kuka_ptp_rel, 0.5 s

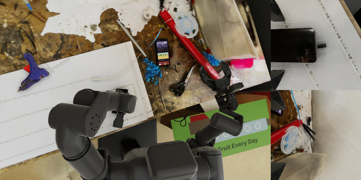R joints 2 -11 -32 -149 -7 69 40, 480 -338 216, 94 24 -26, 25 -97 2, 108. L joints 41 164 25 -136 -4 -4 -29, 264 125 22, 0 0 -100, 19 98 0, 101. Camera 299 200 1066, 3 -16 -99, 0 -99 16

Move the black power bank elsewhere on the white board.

L: PTP_REL {A1 2.26, A2 -2.23, A3 1.17, A4 0.15, A5 -1.33, A6 0.81, A7 -2.68}
L: GRIP(53.5)
